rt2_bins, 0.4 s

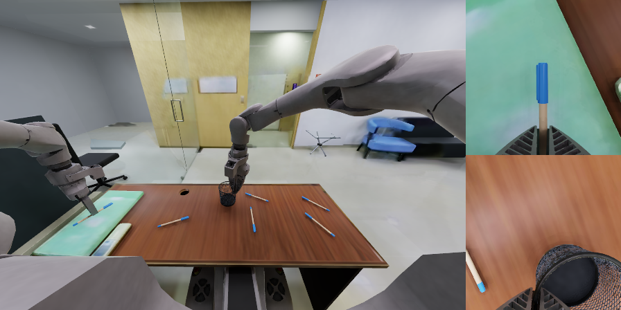R 270 13 124, 3 6 -100, 43 90 7, 3. L 184 658 86, 0 0 -100, -49 -87 0, 7. Base. Camera -241 26 590, 89 0 -46, -1 -100 -1

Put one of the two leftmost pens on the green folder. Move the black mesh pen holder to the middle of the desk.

0 128 128 128 128 128 128 255 131 124 129 126 126 128 247 128 128 128
